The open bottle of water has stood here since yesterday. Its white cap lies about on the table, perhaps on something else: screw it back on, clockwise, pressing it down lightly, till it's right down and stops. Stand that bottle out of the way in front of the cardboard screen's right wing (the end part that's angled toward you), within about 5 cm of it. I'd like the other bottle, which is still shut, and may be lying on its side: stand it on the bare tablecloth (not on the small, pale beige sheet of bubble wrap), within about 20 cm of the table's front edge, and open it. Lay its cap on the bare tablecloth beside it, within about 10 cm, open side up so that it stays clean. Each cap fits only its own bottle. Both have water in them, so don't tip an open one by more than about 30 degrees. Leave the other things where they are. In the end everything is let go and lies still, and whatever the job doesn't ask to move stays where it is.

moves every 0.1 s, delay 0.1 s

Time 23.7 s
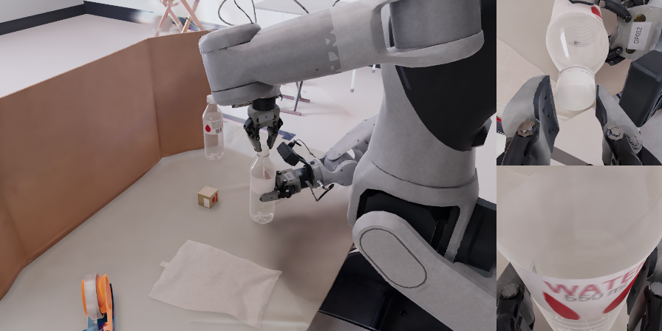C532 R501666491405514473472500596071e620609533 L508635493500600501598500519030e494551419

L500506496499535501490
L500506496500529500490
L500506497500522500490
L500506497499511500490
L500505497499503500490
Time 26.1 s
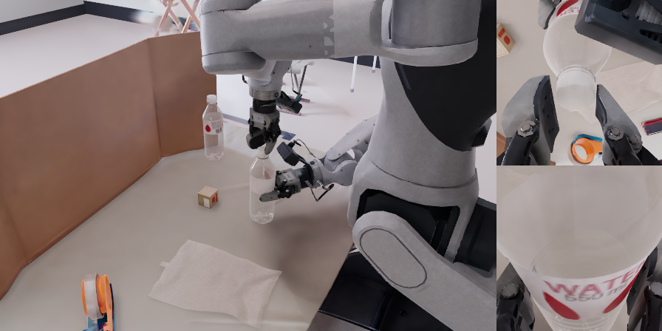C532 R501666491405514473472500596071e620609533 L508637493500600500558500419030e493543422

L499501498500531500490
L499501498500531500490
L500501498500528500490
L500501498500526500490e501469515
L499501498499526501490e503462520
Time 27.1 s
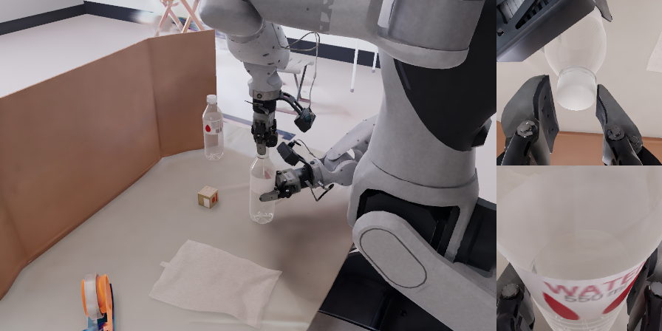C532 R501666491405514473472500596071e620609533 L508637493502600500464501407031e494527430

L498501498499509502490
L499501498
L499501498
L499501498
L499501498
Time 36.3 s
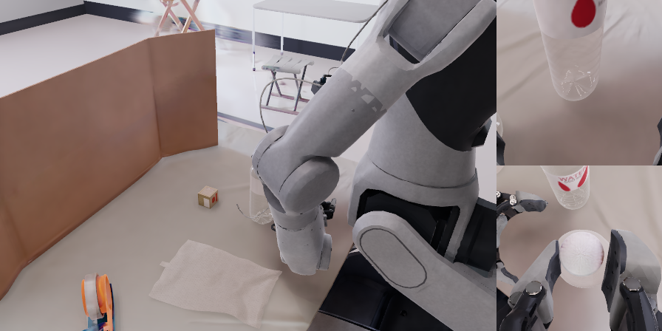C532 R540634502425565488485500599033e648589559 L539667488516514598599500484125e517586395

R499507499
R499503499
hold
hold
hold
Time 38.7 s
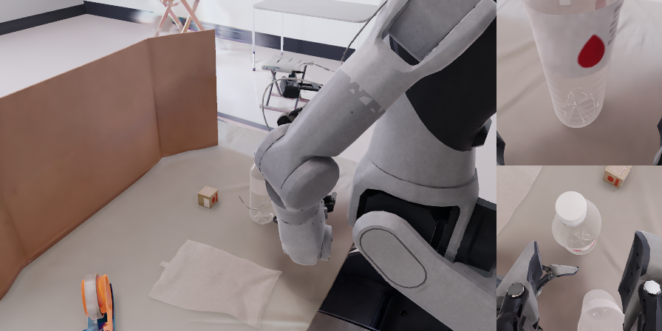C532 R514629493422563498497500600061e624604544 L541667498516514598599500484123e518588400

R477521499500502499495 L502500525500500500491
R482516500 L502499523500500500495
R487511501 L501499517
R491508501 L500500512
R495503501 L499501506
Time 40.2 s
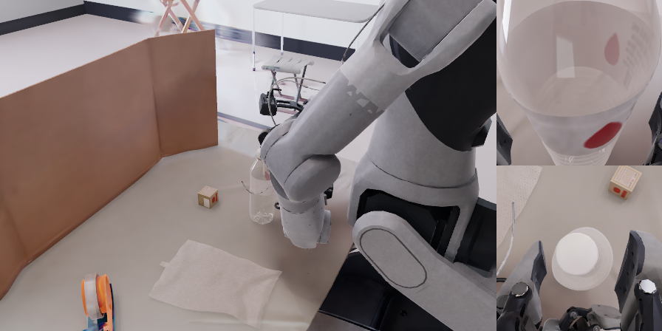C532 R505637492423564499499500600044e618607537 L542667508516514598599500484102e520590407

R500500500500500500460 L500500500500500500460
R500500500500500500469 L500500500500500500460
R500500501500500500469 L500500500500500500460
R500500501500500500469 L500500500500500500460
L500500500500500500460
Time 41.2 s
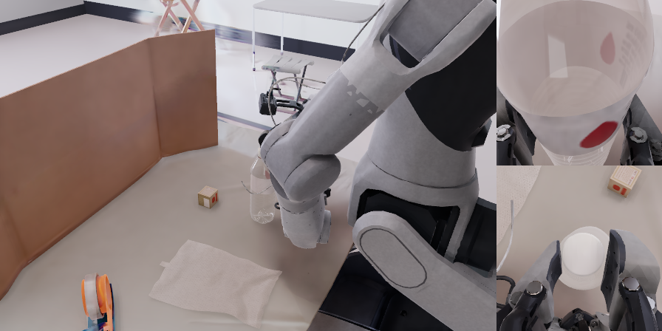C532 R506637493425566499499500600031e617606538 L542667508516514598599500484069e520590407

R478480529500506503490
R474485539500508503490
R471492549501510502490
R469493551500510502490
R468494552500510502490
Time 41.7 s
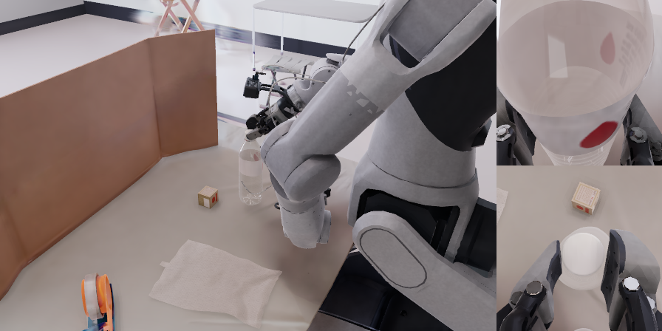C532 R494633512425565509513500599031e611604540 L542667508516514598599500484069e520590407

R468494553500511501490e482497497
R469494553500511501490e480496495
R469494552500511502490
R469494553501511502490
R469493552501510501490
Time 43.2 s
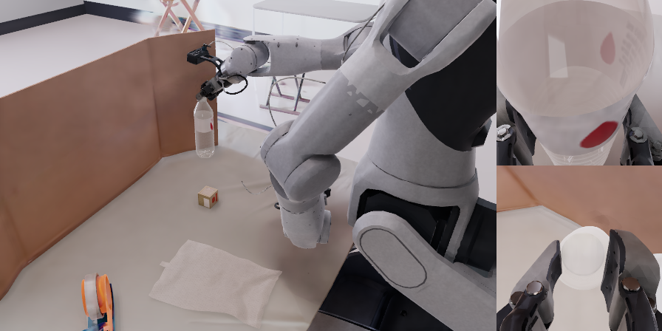C532 R458637578435565541553500585031e575583536 L542667508516514598599500484069e520590407

R496502501
R497501499
R498501499
R499501498
hold
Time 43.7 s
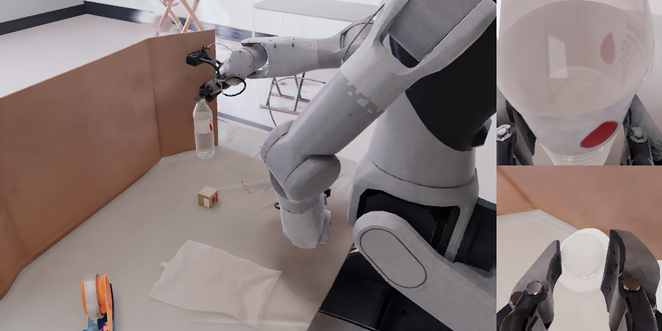C532 R457637579435564541553500585031e573581536 L542667508516514598599500484069e520590407

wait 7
R500501500500501500525
R500501500500501500525
R500500500500500500521
R500499502500500500505
R500499502
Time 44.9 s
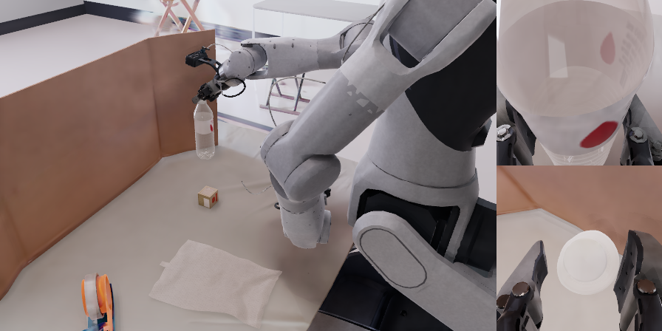C532 R456638578435564541553500585055e574582536 L542667508516514598599500484069e520590407

hold
hold
R504495498
R507490496
R514481490
R519475484
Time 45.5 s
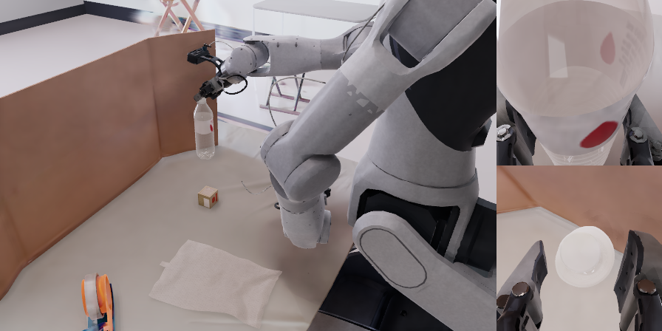C532 R460634577436565541554500584055e578585538 L542667508516514598599500484069e520590407

R526476474500495497500
R532481467499492493500
R538487461499489490500
R541493455498487487500
R543496452498487486500
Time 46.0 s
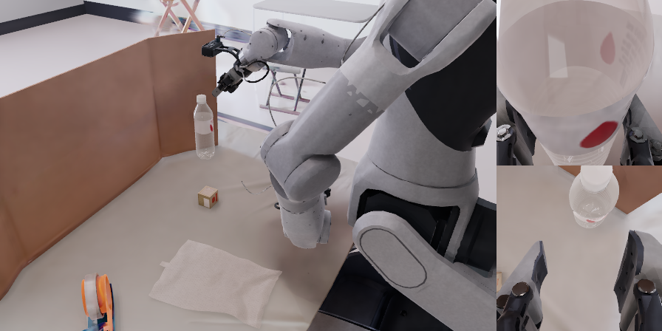C532 R478627561442576530542495591055e591591546 L542667508516514598599500484069e520590407

R543495453498486486500
R544495453498486486500
R544496454498487486500
R544496453498486486500
R544495457499486486500e497441548
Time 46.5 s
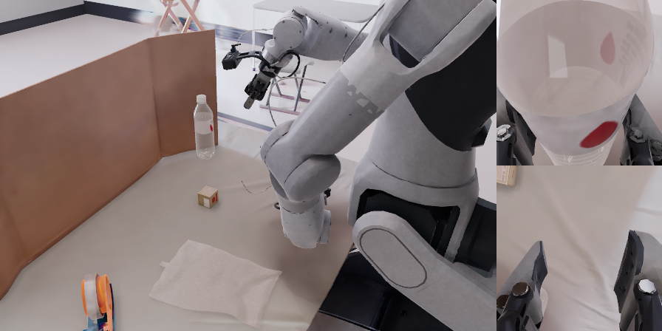C532 R502626536460591512518495598055e596585555 L542667508516514598599500484069e520590407

R544493463501486486500
R544494461501486485500
R545496458499486485500e484455512
R544496460500486486500
R542496461500486487500
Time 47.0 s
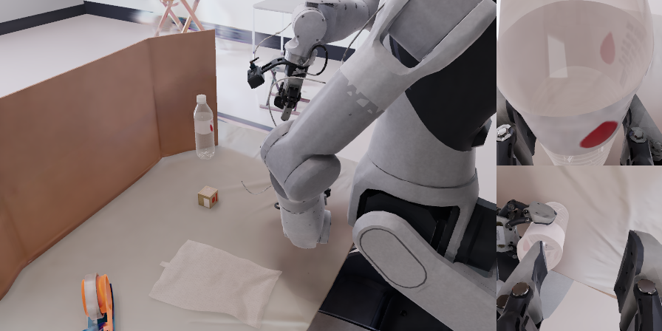C532 R528624512487599502491497600055e590562567 L542667508516514598599500484069e520590407

R541496460499487487500
R530497472499491490500
R519498482500493494500
R509500492500497497500
R504500497e497493500
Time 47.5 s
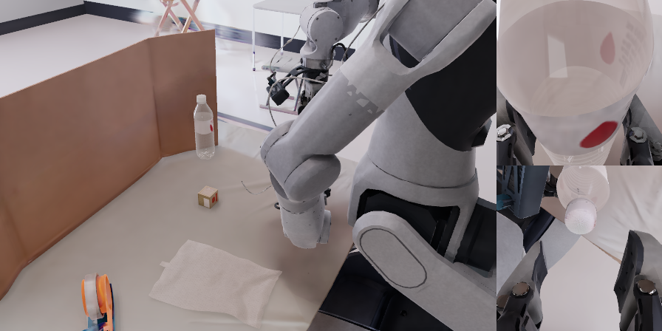C532 R539622502499600500479500598055e585554566 L542667508516514598599500484069e520590407

Re499494501
hold
hold
hold
R502506500
R502512500
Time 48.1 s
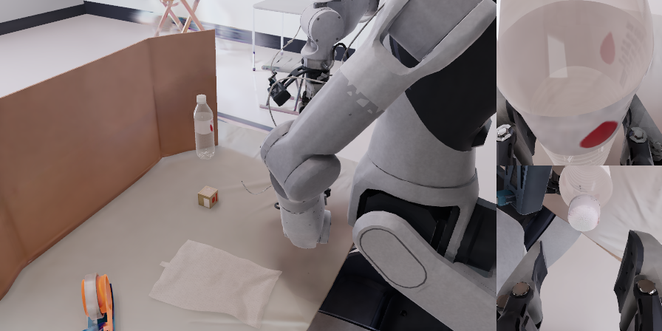C532 R539623502499600500479500598055e585553566 L542667508516514598599500484069e520590407

R504520501
R505526503e501499501
R504525503e499494501
R502520505
R500513502
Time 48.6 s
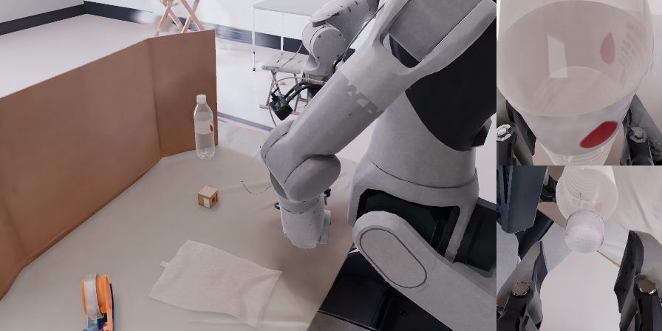C532 R541633502499600500479500598055e585554565 L542667508516514598599500484069e520590407

R501510501
R500506500500500500460e497494499
R500503501500500500460e497492500
R498500503501500500460
R499500501500500500468
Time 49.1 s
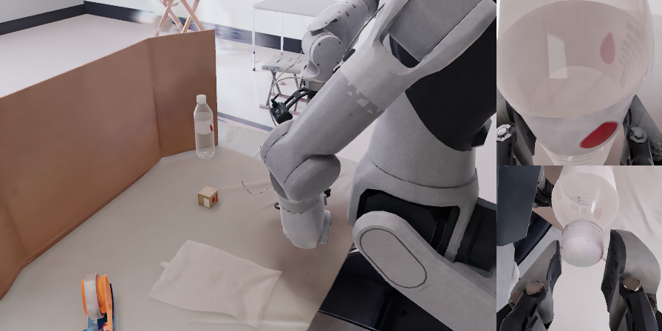C532 R541636502500600500479500598032e584553565 L542667508516514598599500484069e520590407

R499500501500500500469
R499500501500500500469
R499499501500493500490
R499499501500485501490
R499499501501474501490
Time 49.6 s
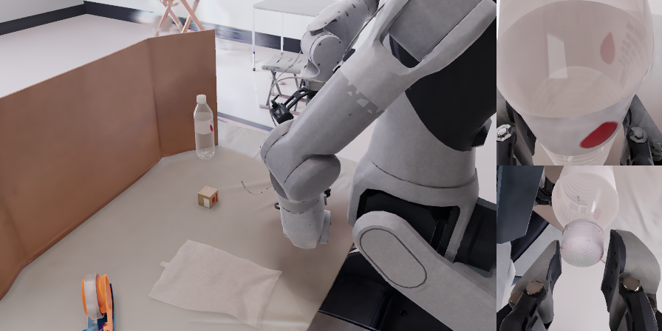C532 R541636502500600499469501595032e583551565 L542667508516514598599500484069e520590407

R499499501501467500490
R500498500500465500490e492478496
R499498500500464500490e492478496
R499498501501463501490
R499498500501464501490
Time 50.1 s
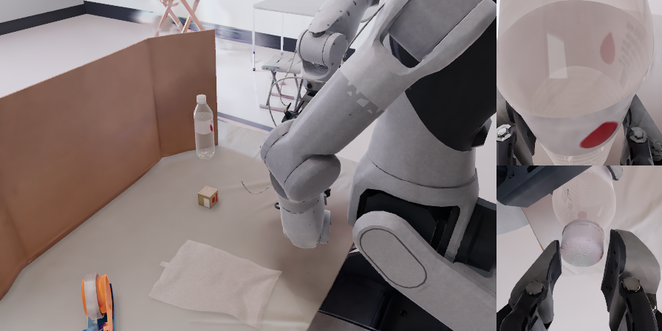C532 R541636502500600500418500557032e581544564 L542667508516514598599500484069e520590407

R500497500500464500490
R500497500500464500490
R499497499500465501490
R500498499500465501490
R500499499500466500490
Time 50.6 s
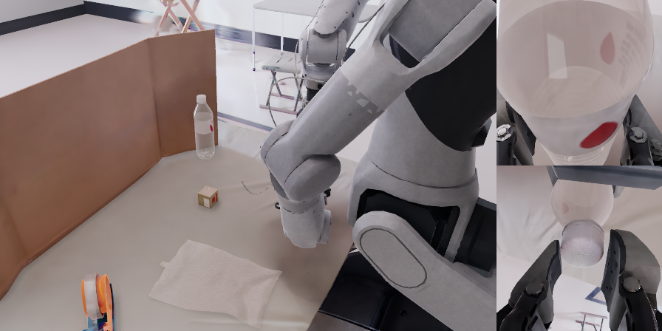C532 R541635503500600499400500494032e580540563 L542667508516514598599500484069e520590407

R500499499500467500490
R501499499500468500490
R501499500500470500490
R501500500500472499490
R502500499500473499490e491468488
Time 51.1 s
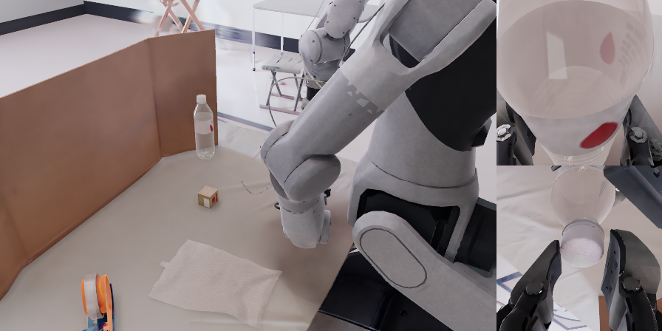C532 R541634502500600499420499440032e579537562 L542667508516514598599500484069e520590407

R501499501501475500490
R502499503501475500490
R502499502501475499490e495477489
R502499502501475499490e494475486
R502499502501479500490
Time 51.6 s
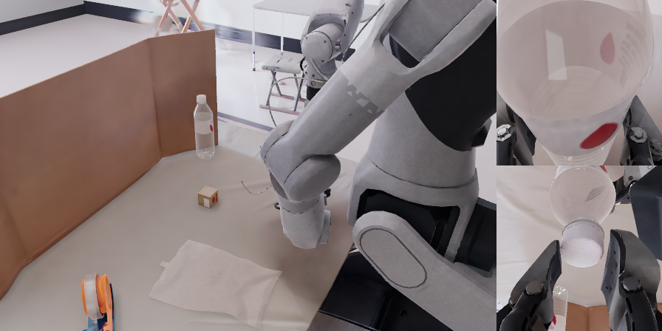C532 R540634502500600499456499410032e576525556 L542667508516514598599500484069e520590407

R502500502501483500490
R502498501501491499490e495476483
R502495501e496475483
R502488502
R502483502
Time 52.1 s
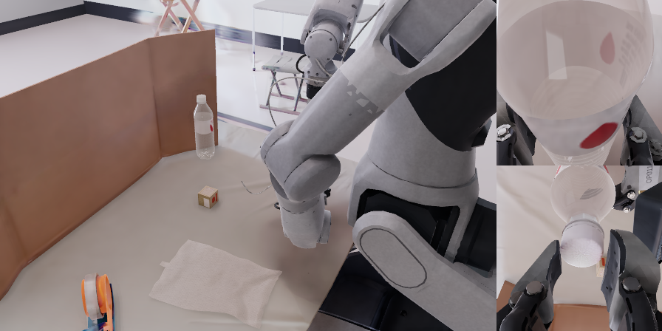C532 R541631502501600500470500405032e574514549 L542667508516514598599500484069e520590407

R501481500e506473488
R500482499e505470483
R500490503
R500497502
R502500500
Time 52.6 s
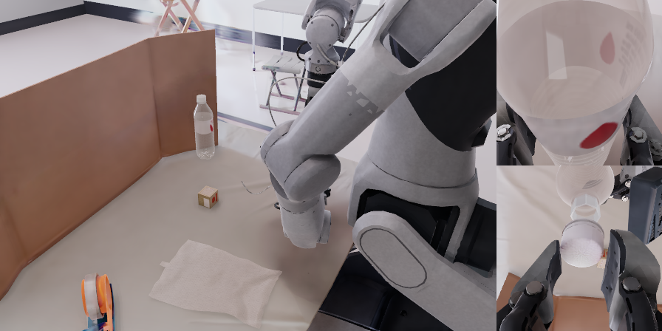C532 R541625503500600500470500405032e577506546 L542667508516514598599500484069e520590407

hold
hold
R502501499
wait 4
L500500500500500500540
L500500500500500500540
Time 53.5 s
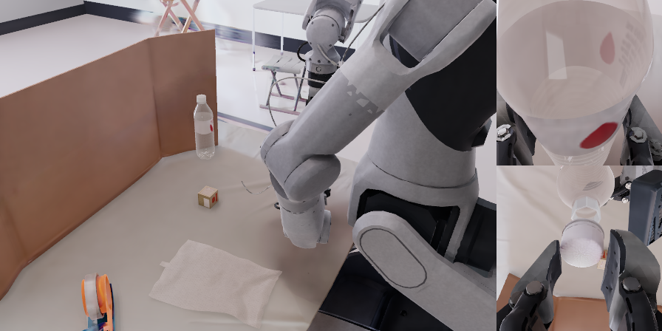C532 R541625502501600500470500405032e576506546 L542667508516514598599500484073e520590407

L500500500500500500540
L500500500500500500526
L500500500500500500512
L500500500500500500505
hold
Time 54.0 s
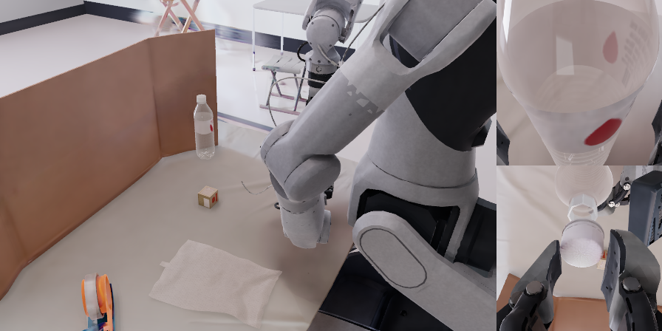C532 R541625502501600500470500405032e578506547 L542667508516514598599500484119e520590407

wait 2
R497498501494501503490 L499499494
R494497501489502506490 L498498488
R488493505480504510490 L496496475
R483490504472504514490e543514547 L495494465
R482490508468506515490 L489487464501502500493
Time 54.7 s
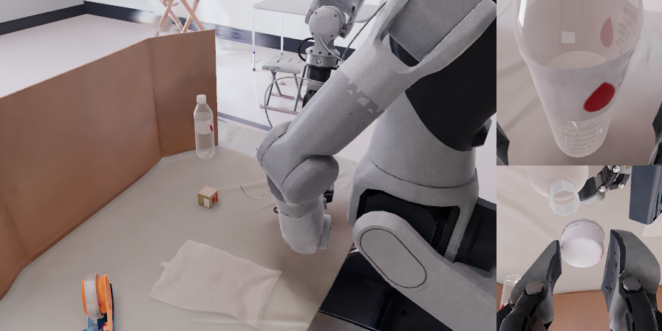C532 R535622502486595472470469410032e587511558 L541666499516514598599500484119e516587401

R483491507466506515490 L487480470501504500493
R482491509465507515490 L479466484502507500474
R481491510465507515490 L476455494503509499478e477470479
R481492510466507515490 L470447502505510499465e478468482
R480493510466507515490 L468444505505510499476
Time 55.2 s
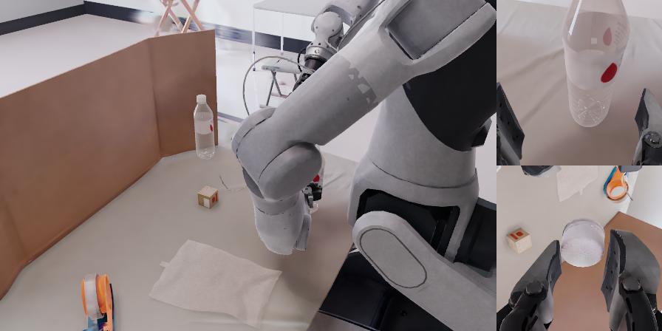C532 R526615503459552425481415452032e605530575 L531649490529511595596498471084e507574391

R481493510467506515490e507559505 L467443507505510500471
R482495510469506514490e501560499 L467443506505510500483
R486497508477505510490 L468444505505511499490
R490501505485504507490 L468444506505511500500
R494500502493502504490 L475452510504509500500e493483500
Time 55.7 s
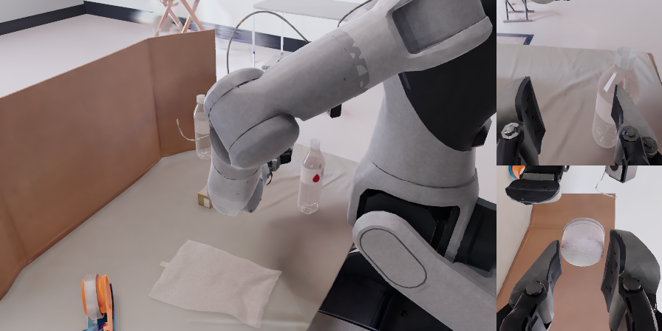C532 R518610506447501415500400499032e607552577 L517622492548503588588498452056e499561388

R498502501e506512499 L481461512504507500500e496490502
R499499502e509509501 L495476517503504500500
R498499503 L504487521
R499500502 L510494517
L508496513
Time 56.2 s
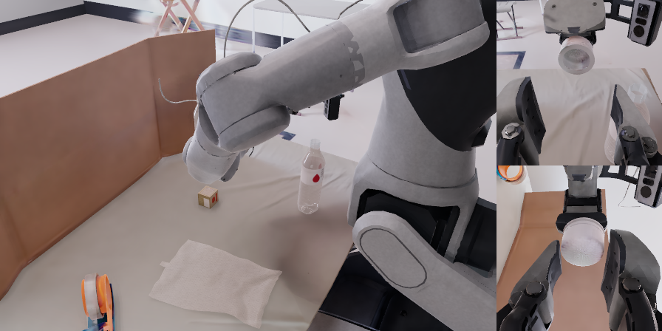C532 R518611506446499416500400501032e608557576 L514611499554500584584499446056e497557390

L504498507
Re505504500 L502498503
Re505504500
hold
hold
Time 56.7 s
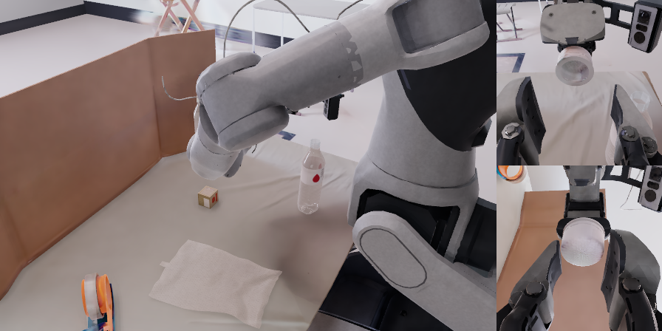C532 R518611506446499416500400500032e609558576 L515611501554500584584499446056e497558392

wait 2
L502500505
L505500509
L507500511
L508500512
L507500510
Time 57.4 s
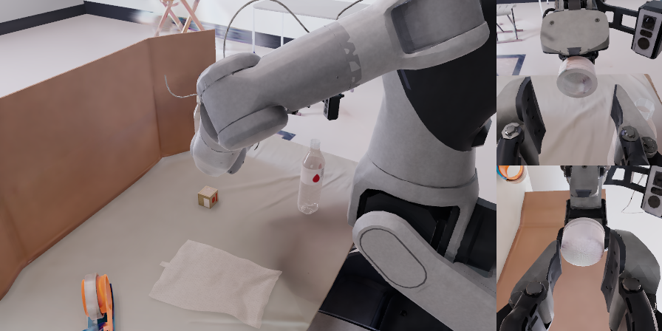C532 R518611506446500416500400500032e609558576 L517611505553500585585500447056e497558394

Re506506500 L506500507
Re506506500 L503501503500500500460
L502501501500501500460
L501501500500500500460
L500501500500500500469
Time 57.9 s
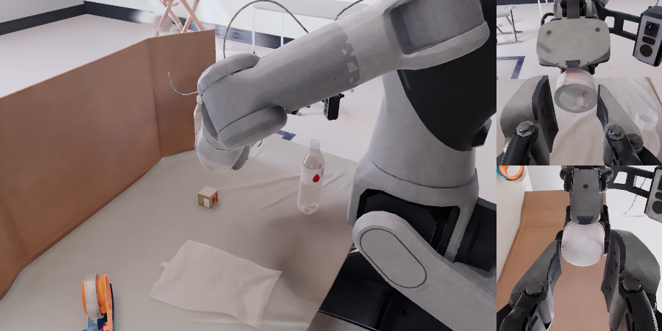C532 R518611506446500416500400500032e610559576 L518611507554499584584500446032e497559395

L500501499499500500469
L500501499499500500469
R500499500500500500524
R500499500500500500524
R500500500500500500521
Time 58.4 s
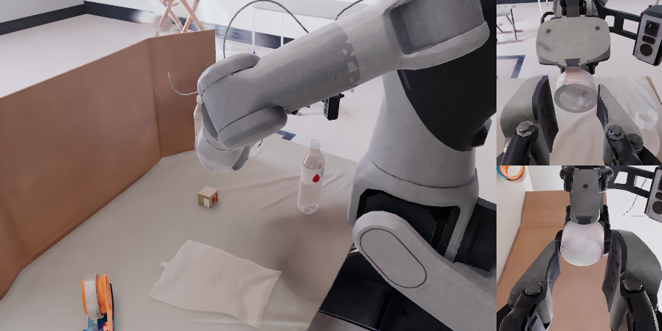C532 R517611506446500416500400500050e610559576 L518611507554500584584500446032e497559395

R500500500500500500505
R500500500
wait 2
R504501505
R507501510
R514500521 L498507504496497499490
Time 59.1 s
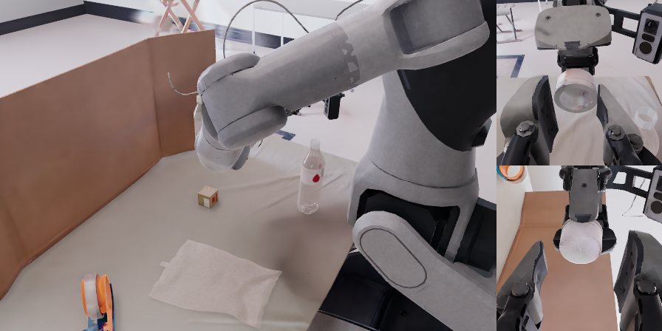C532 R519611508447500415500400500055e614559577 L518611507554500584584500446032e497559395

R519500530 L496514507491493498490
R524501540501507499500 L494527511482486496490
R528501543501511500500e551498503 L492537513475481494490
R535500543500516500500e562498499 L496542512471479492490
R536499544499520500500 L497544512470478492490e504510502
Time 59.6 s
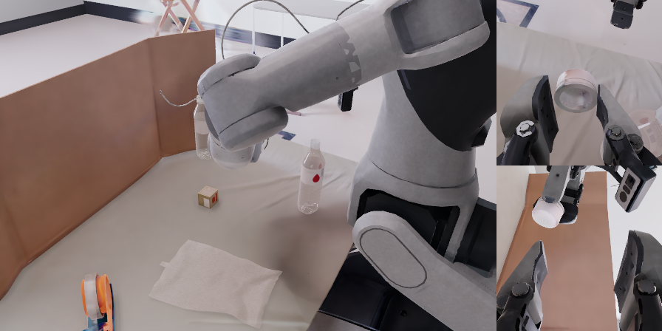C532 R532611527435501424500400499055e631557578 L513627512529529591595477477032e497560395

R536498541499520500500 L501544509470478492490e505515508
R534500538499519500500 L502542508470477492490
R526500526499514500500 L505543505470478492490
R518501517499510499500 L506543504470478492490
R508499507500504500500 L507544499469477493490
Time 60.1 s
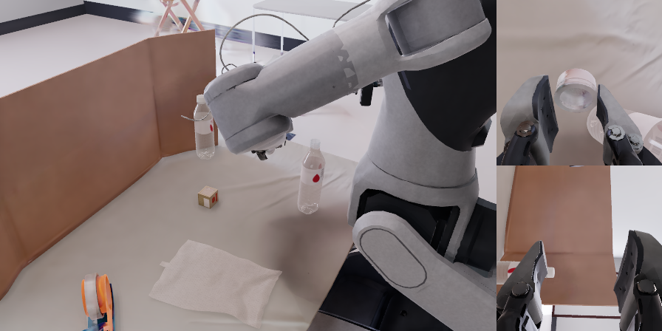C532 R546611544416500445500400500055e652553575 L513651514502575566587466535032e500566405

R503500502 L507544497469477493490e518525545
L510544494470477492490e524526548
L511545491470475492490
L511544489472478494490
L510542489476482495490
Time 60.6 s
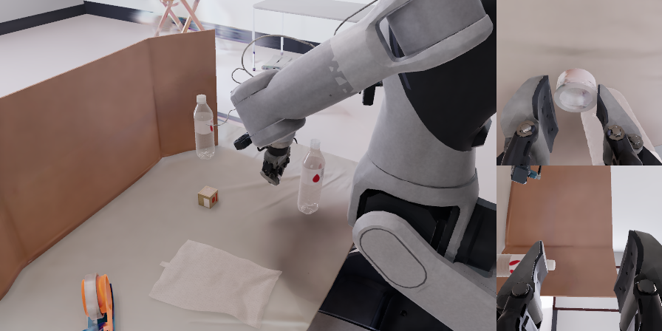C532 R547611544416500446500400500055e654552574 L518674510498599516559488580032e510576428

L505537490484488497490
L501531493491493499490
L499523496496497500490
L500517498
L500510498
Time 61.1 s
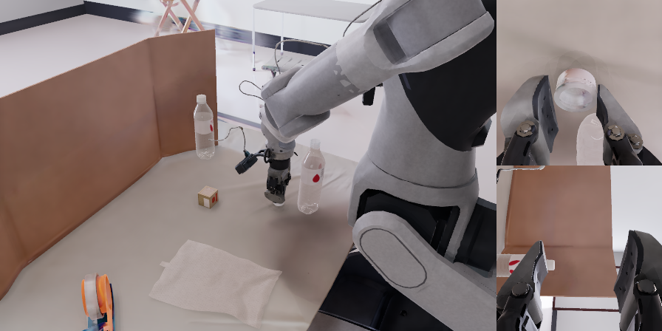C532 R547611544416500446500400500055e654552575 L520687507500600500549499587032e521580442

L500506498
L500503499
L500502500
hold
hold
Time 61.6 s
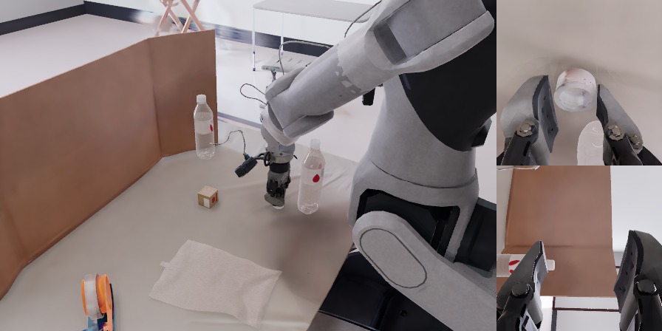C532 R547611544416500446500400500055e654552575 L520688507500600500549500587032e522580443

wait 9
L500501499500500500519
L500501499500500500519
L500502499500500500517
hold
hold
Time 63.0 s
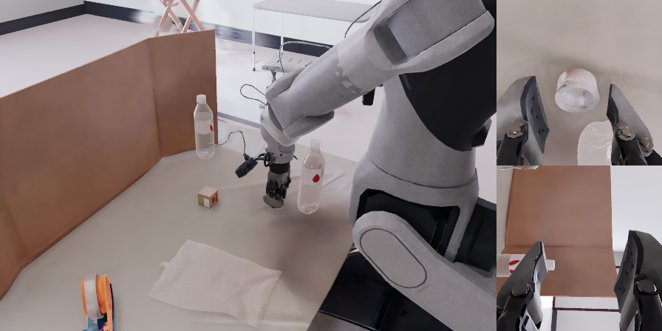C532 R547611544416500446500400500055e654552575 L520689507500600500549500587050e522580442

hold
hold
L501494500
L500489500
L496475502
L494464503
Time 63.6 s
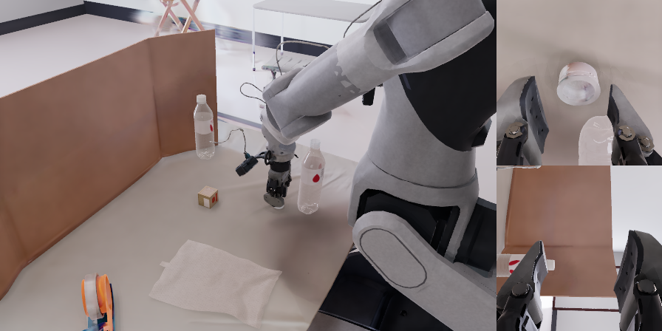C532 R547611544416500446500400500055e654552575 L520685506500600499549501587050e519578441

L488454506
L485449506
L486459506
L490471505
L496486502
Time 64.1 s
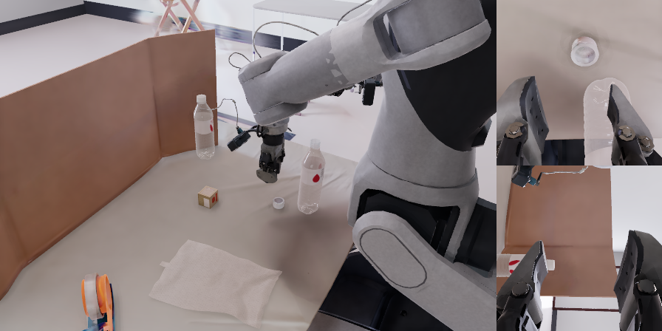C532 R547611544416500446500400500055e654552575 L515665508501600500549499587050e509570437

L495494501
hold
hold
hold
hold
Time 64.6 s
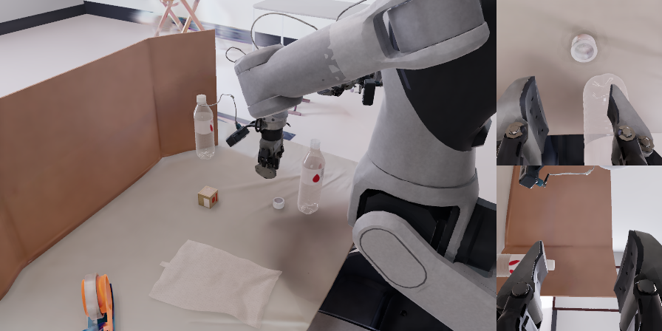C532 R547611544416500446500400500055e654552575 L514664508500600500549500587050e507568437

hold
hold
hold
hold
hold
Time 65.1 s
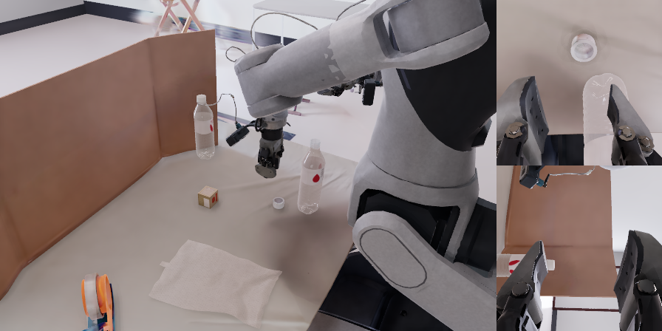C532 R547611544416500446500400500055e654552575 L514664508500600500549500587050e507568437

hold
hold
hold
hold
hold
